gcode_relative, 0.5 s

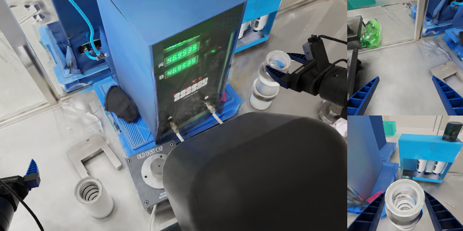R 392 -442 213, 89 16 -42, 18 -98 0, 70. L 444 321 171, 80 -21 -57, -25 -97 0, 102. Camera 15 81 955, 43 -22 -88, -45 -89 0

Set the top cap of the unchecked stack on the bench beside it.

T1 G91 G1 X-36.7 Y-30.6 Z5.8 A-0.2 B-1.5 C-2.0 S29.0
